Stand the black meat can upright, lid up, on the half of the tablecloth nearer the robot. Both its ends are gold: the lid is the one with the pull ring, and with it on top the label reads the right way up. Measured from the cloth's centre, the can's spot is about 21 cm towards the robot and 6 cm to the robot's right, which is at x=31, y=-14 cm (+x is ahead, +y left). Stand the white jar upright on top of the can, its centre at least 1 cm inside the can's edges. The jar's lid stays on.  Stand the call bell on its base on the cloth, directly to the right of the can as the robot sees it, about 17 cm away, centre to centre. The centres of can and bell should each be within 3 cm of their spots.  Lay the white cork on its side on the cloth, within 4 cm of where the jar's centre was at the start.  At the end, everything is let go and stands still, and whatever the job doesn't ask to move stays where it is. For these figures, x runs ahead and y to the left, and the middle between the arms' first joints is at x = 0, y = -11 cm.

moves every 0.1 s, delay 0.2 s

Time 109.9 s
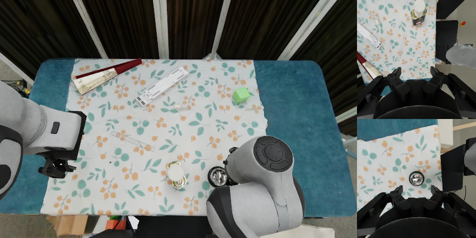C568 R543669269500600500480500402082e558535177 L435626281502600501494501400085e426542162

hold
hold
hold
hold
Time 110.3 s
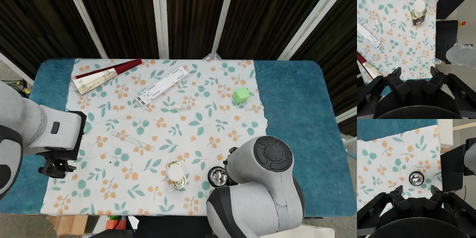C568 R543669269500600500480500402082e558535177 L435626281502600501494501400085e426542162

hold
hold
hold
hold
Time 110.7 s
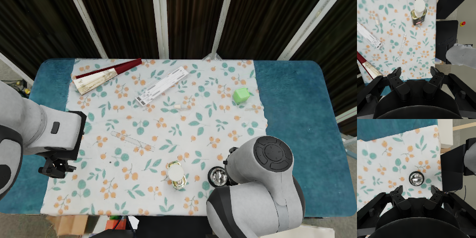C568 R543669269500600500480500402082e558535177 L435626281502600501494501400085e426542162

hold
hold
hold
hold
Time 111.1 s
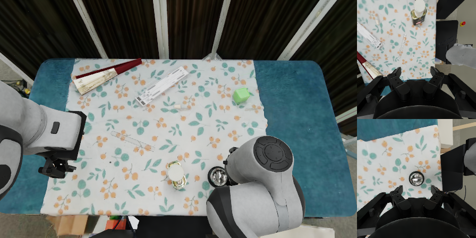C568 R543669269500600500480500402082e558535177 L435626281502600501494501400085e426542162

done
